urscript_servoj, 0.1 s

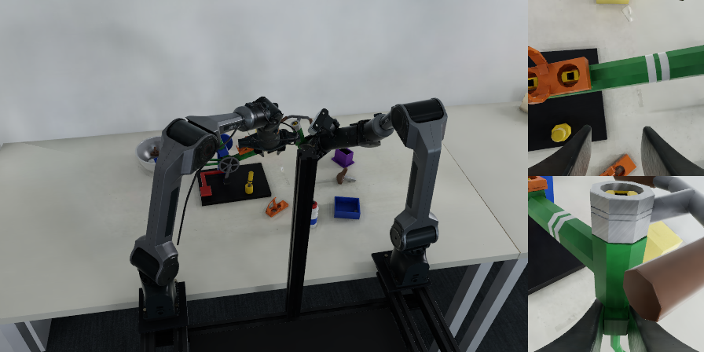R joints 7 101 -47 -73 -33 33, 406 -134 137, 61 58 -54, 77 -60 22, 16. L joints -49 111 -87 19 47 -53, 355 -19 161, 45 -14 -88, -11 -99 11, 34. Camera -688 184 1000, 74 -13 -66, -16 -99 2
servoj([0.1169, 1.7641, -0.8119, -1.2715, -0.5702, 0.5717]) # right
rq_move(215) # right
servoj([-0.8630, 1.9298, -1.5236, 0.3234, 0.8228, -0.9216]) # left
rq_move(167) # left

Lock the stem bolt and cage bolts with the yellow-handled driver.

rq_move(255) # right
servoj([-0.8967, 1.9511, -1.4836, 0.4361, 0.8916, -1.1013]) # left
